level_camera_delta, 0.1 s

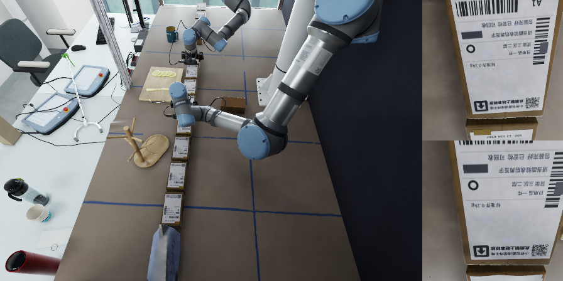R -112 935 1335, 2 87 50, -100 0 4, 88. L -132 922 864, 2 88 48, -100 0 4, 87. Camera 1003, 1 82 57, 100 -1 0

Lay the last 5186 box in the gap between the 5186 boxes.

R498486493500500500500 L500500500500500500501
